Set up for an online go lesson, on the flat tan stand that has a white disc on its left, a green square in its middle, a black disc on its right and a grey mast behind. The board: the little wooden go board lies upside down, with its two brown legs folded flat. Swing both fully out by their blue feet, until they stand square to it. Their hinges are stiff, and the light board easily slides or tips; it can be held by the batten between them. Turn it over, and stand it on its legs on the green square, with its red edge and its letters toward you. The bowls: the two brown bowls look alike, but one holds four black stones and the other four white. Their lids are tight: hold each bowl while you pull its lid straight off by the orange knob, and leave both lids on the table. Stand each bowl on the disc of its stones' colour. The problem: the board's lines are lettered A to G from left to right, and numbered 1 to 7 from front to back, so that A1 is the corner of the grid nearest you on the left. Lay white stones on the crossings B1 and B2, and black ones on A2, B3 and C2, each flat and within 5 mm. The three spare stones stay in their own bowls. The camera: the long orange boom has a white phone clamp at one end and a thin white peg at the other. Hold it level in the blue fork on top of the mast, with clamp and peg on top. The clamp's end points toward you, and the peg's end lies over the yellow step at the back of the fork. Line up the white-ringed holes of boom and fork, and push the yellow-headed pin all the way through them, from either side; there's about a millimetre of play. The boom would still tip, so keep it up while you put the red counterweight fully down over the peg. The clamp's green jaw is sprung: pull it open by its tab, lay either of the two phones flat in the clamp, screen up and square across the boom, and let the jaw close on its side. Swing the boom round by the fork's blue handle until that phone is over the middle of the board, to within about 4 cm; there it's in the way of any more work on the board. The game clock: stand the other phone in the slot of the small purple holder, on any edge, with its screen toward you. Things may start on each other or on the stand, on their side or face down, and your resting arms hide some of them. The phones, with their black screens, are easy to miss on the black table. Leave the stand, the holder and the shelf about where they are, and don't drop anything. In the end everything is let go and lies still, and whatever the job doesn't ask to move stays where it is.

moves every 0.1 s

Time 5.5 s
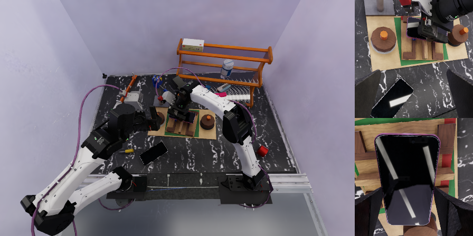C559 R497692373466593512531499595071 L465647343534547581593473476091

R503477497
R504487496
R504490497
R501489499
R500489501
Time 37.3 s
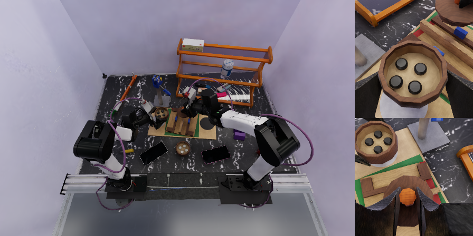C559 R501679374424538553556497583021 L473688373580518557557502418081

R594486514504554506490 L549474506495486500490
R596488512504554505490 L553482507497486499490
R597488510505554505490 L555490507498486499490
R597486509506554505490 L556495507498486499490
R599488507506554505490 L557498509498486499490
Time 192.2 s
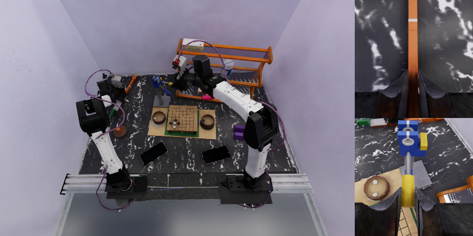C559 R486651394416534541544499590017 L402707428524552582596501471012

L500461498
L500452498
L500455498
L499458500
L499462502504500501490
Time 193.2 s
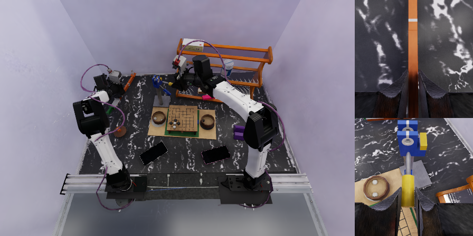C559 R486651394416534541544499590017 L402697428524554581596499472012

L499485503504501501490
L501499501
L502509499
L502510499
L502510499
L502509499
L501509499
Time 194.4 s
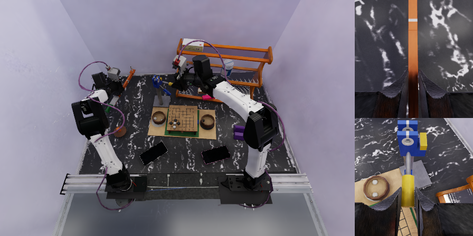C559 R486651394416534541544499590017 L402694428525552582596501471012

L500505499
L500502499
hold
hold
hold
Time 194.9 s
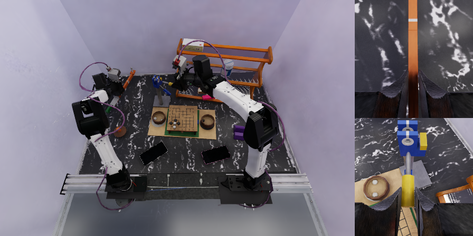C559 R486651394416534541544499590017 L403695428525552582596501471012

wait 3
L504492498
L507485495
L511474492500500499490
L514462489500500498490
L520448485499501497490
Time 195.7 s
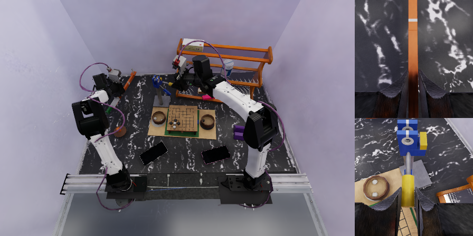C559 R486652394416534541544499590017 L403696427525553581596499470012

L525438481499501497490
L531434474497500495490
L536435469495500494490
L542435464494500493490
L547435461494500492490
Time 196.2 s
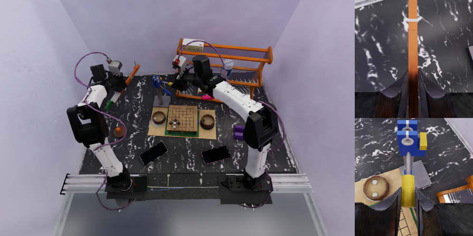C559 R486652394416534541544499590017 L414676420530553579594496467012

L550435458494500492490
L552435456494500492490
L551436455495499493490
L550436456495499493490
L545439460497498494490
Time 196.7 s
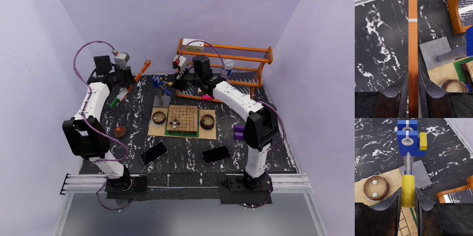C559 R486652394416534541544499590017 L435655406539554575591487461012

L542441464498498494490
L537455467499497495490
L535467468499497495490
L530481471499497496490
L526491473498498496490
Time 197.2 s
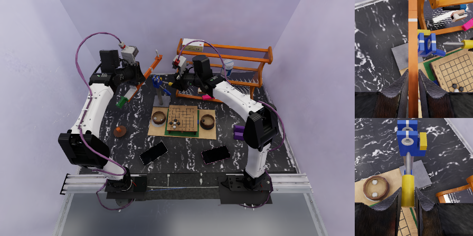C559 R486652394416534541544499590017 L454640395546550573588483456012

L519500477497497497490
L513502482497497498490
L506498489499496499490
L501492494501496499490
L497489497502496499490
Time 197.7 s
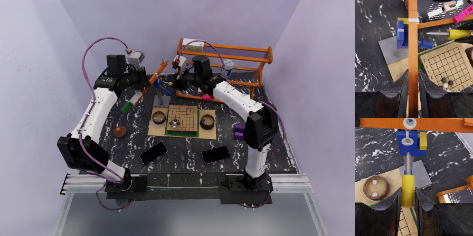C559 R486652394416534541544499590017 L459643390548553570587480456012

L497489497502496499490
L497489498502496499490
L497489498502496499490
L497490498502497499490
L498493498
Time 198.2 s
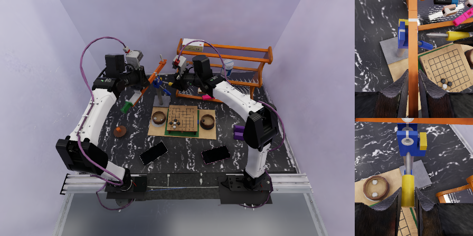C559 R486652394416534541544499590017 L459641389546551572588479458012

L499497500
hold
L500502501
L501502501
L501502501
L501502501
L501502501
L501502501
hold
L501502501
hold
L501508502501500500490
L502514503502499499490
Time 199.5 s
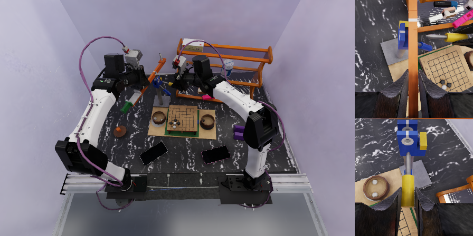C559 R486652394416534541544499590017 L459641389546550573589480459012

L502521501
L500522498500499499490
L499508498
L499506496
L499506495
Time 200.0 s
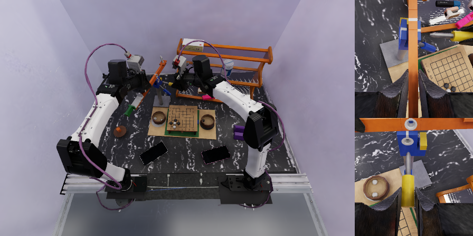C559 R486652394416534541544499590017 L459646390546548575589480458012

L499505495497500500490
L499505495497500500490
L499505494497500500490
L496506496497500501490
L493506497498500502490
L490506499498500502490
L488506500498500502490
L490506499498500502490
L491506499498501502490
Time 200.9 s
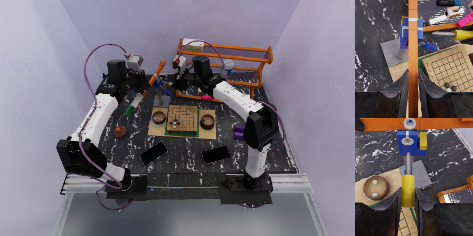C559 R486652394416534541544499590017 L458646390546549574589479459012

L493505500
L493504500
L493507502503499510490
L492510504507497517490
L499515500507498519490
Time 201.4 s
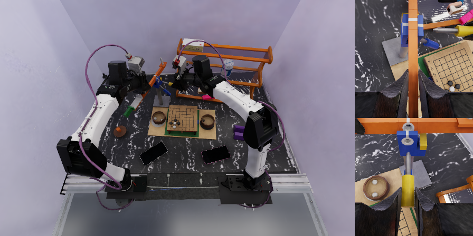C559 R486652394416534541544499590017 L458648390546550574589483457012

L502516497507498518490
L501512498504498512490
L500505499503499507490
L500497500503500504490
L500498500502500503490
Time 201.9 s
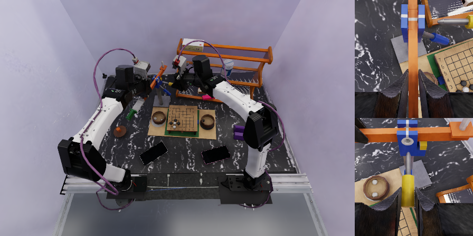C559 R486652394416534541544499590017 L459653389537552577591497458012

L500497500502500502490
L500497500
L500498500
L500498500
L500498500
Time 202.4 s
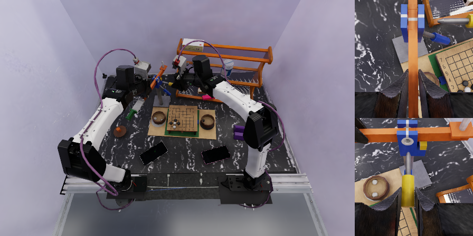C559 R486652394416534541544499590017 L459653389536552577591499458012

L500498500
L500498500
L500498500
L500498501
R493501502501499502490 L500497501
R486501505502498504490 L500496501
R487501505502498504490 L501496501
R489500505502498504490 L501496501
R489496502501498503490 L500496501
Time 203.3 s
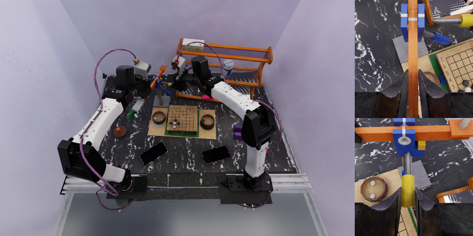C559 R485654396416534541544499590017 L459653389536552577591499458012

R487492502502498504490 L500496501
R484492502502498504490 L501496501
R483496501501498503490 L500497501
R485498499501498502490 L500496501
R487497498501498502490 L501496501
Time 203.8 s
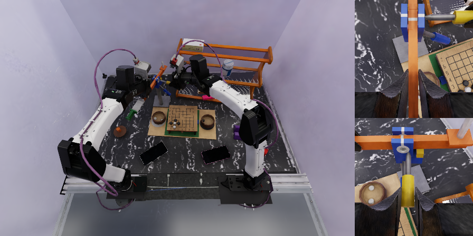C559 R483653398415532541543499590017 L459653389536552577591499458012

R490497497 L501497501
R492497498 L501497501
R492497498 L500496501
R492498498 L500497501
R493498498 L500497501
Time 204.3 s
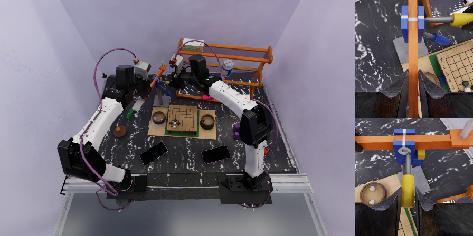C559 R482653398415532541543499590017 L459652389536552578591499458012

R494498498
R494498498
R494498498
R494498499
R494498499
R495498499
R495498499
R495498499
R495498499
R495498499
R495498499
R495498499
R499498497 L500502499498500501490
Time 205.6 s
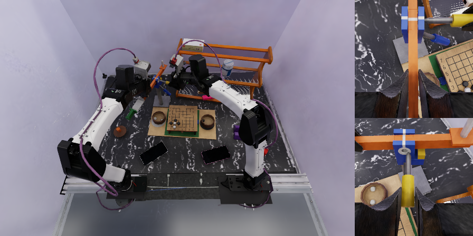C559 R482653398415532541544500590017 L459652389536552578591499458012

R504498495501499501490 L499504498496500502490
R504498495 L499503499495500502490
R504499495 L499504501495500502490
R504499495 L500507501495500502490
R504499495 L500511501496500502490
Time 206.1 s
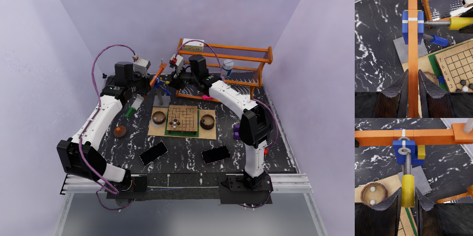C559 R482653398415532541544499590017 L459649389536553577591499458012

R504498495 L499512500496500501490
R504499495 L499510500497500501490
R503498495 L499510501
R503499495 L500510501
R504499495 L500509501
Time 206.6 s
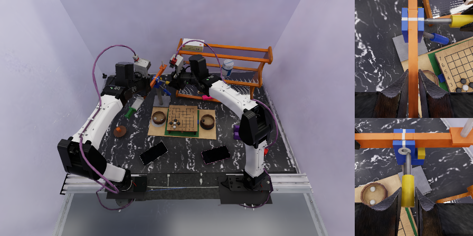C559 R482653398415532541544499590017 L459650389535555576591499458012

R504498495 L500507500
R504498495 L500504500
R504498495 L500502499
R504499495 L499502499
R503498495 L499502499
R504498495 L499502499
R504498495 L500502499
R504498495 L500502499
R504498495 L500502499
R504498495 L500502499
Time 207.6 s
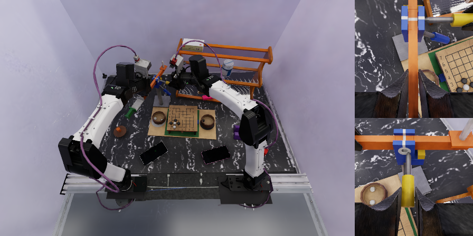C559 R482653398415532542544499590017 L459651389535556575591499458012

R503498495 L500502499
R503498495
R504499495
R503498495
R503498495
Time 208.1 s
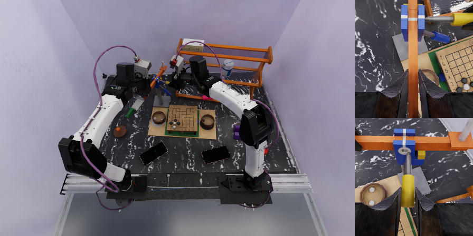C559 R482653398414531542543499590017 L459652389535556575591499458012

R503498495
R503497495
R504497497
R505496499
R506497501
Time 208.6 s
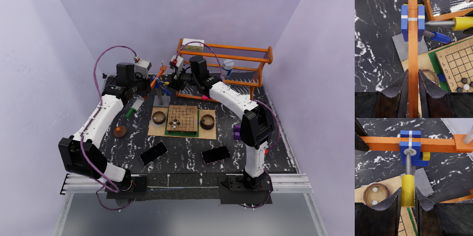C559 R481652396413530540541499591017 L459652389535556575591499458012

R505501502
R505504503
R504506503498502498490
R504506503498502498490
R504505504
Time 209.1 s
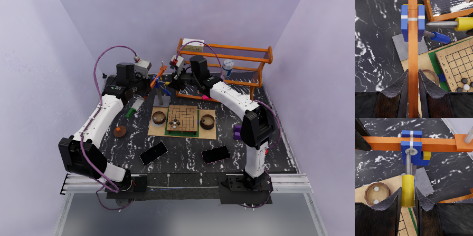C559 R482652395413531539541499591017 L459652389535556575591499458012

R503503504
R502502504
R501501504
R500500503
R500500502
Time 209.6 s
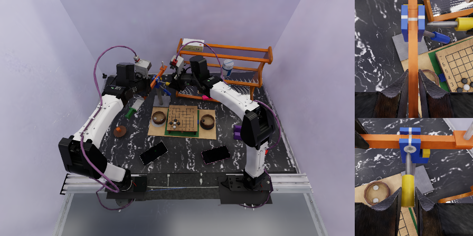C559 R482652395414532540542500591017 L459652389535556575591499458012

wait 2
R497499502
R496500502
R494499503
R494499504
R493500505
R491503504
R492508503
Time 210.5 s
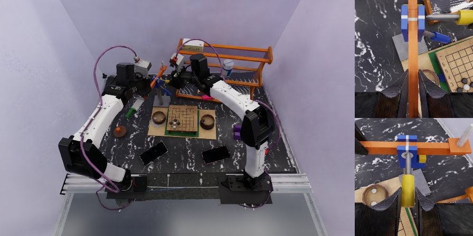C559 R482649397414530542543498590017 L459652389535556575591499458012

R493510502
R493510500
R493508500
R493507500
R493507500
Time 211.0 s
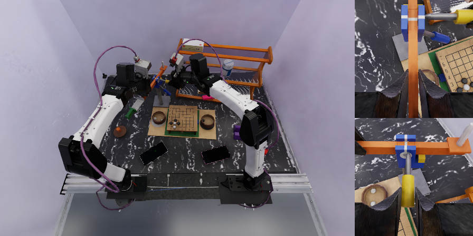C559 R482650397414531542544498590017 L459652389535556575591499458012

R494507500
R494508500
R494507500
R494507500
R494507500
R494507500
R494507500
R494507500
R494507500
R494507499
R494507500
R499508500500499501490
R503509500
R503509500
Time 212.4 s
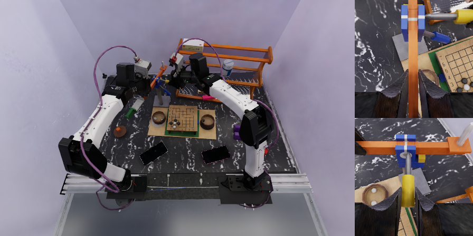C559 R482650397415531542544499590017 L459652389535556575591499458012

R502509500
R502508500
R502507500
R502507500
R502507500
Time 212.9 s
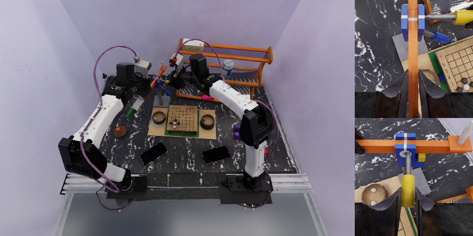C559 R482651397415531542543499590017 L459652389535556575591499458012

R502505500
R502502500
R502498500
R502498500
R502498499
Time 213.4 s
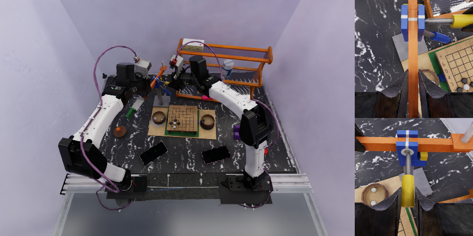C559 R481653397414530540542499591017 L459652389535556575591499458012

R502498499
R502499499
R502498499
R502498500
R502497500
R501497500
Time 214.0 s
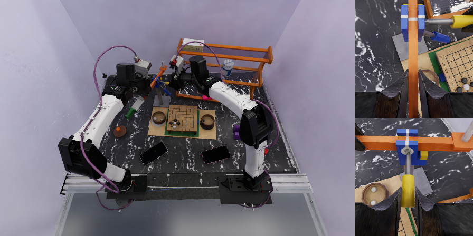C559 R482653397414531540542499591017 L459652389535556575591499458012

R501497499
R501497499
R500497499
R497496497
R493495496
R494495496
R496495498
R496495498
R496495498
R493495500
R491495501
R491495501
R491495502
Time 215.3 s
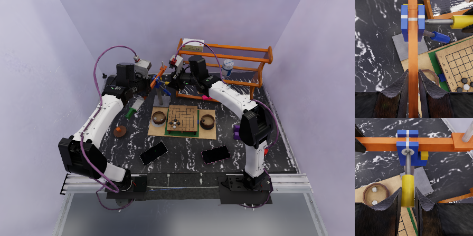C559 R481652397414531541543500590017 L459652389535556575591499458012

R493498502
R494500503
R495501503
R495501503
R495501503
R496501502
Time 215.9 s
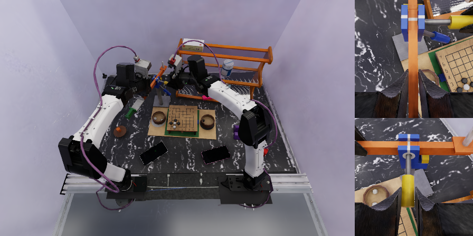C559 R480652397414531541543499590017 L459652389535556575591499458012

R498501501
R499500500
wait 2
R495501502
R491502504500500500490
R487502506
R486502507499500499490
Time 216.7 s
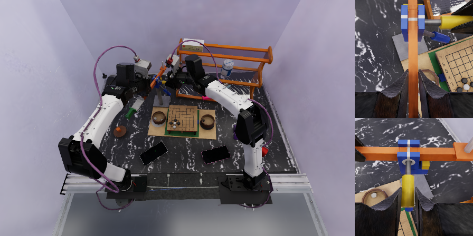C559 R477652399414530541543499590017 L459652389535556575591499458012

R487502506
R487502505
R488501505
R488499505
R492499503
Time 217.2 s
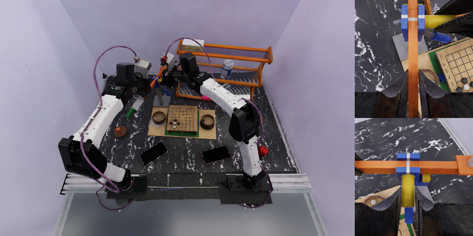C559 R472652401414532540542500591017 L459652389535556575591499458012

R494500502
R498500502
R501500502503500501490
R501500502503500501490
hold
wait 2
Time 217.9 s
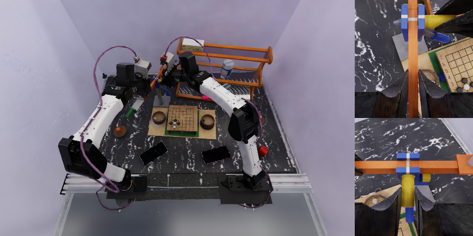C559 R472652401415533540543501590017 L459652389535556575591499458012

hold
hold
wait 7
R501501502503500501524
R501501502503500501524
R501500502502500501522
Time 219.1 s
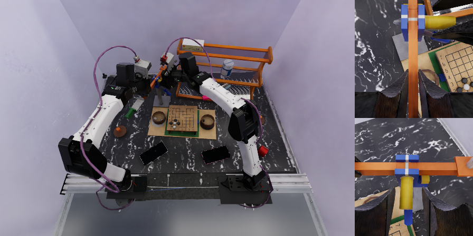C559 R471652402414531541543500590038 L459652389535556575591499458012

R502500499
R503499498
R503500498
R503500498
R503500498
R503500498
R513485490500500499500
R524471483501499499500
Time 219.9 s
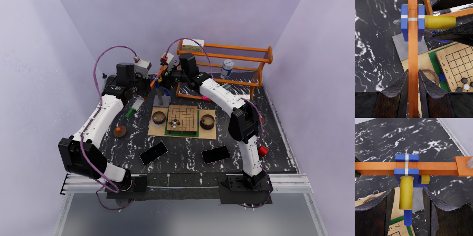C559 R471652402414531541543500590039 L459652389535556575591499458012

R537467477500499498500
R544464476500499497500
R556491472495501491500
R564524468489502484500
R569547460485503479500
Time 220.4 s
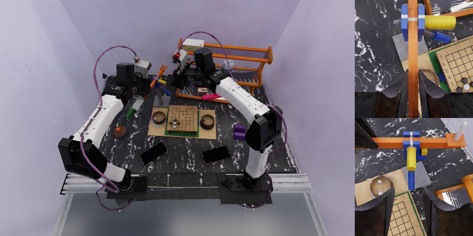C559 R490644390418539541545499589039 L459652389535556575591499458012

R572552455483503477500
R574546453484503478540
R576537453486503478540
R577534453487503479530
R577535452486503478500
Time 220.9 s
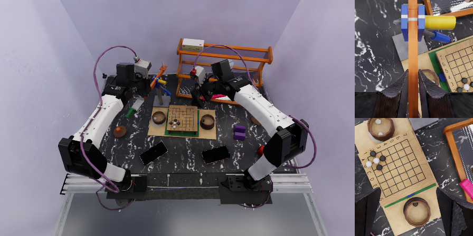C559 R517658373432563537550503587079 L459652389535556575591499458012

R577539451485503478500
R577540450485503477500
R578540450484503477500
R577538449484502477500
R577536450484502478500
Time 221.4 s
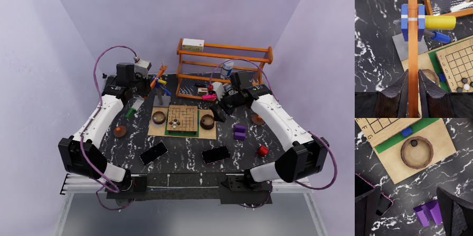C559 R542668358450581531556502583080 L459652389535556575591499458012

R577537448484502478500
R577536448484501477500
R577535447484501477500
R577533449483500478500
R577533448483500478500
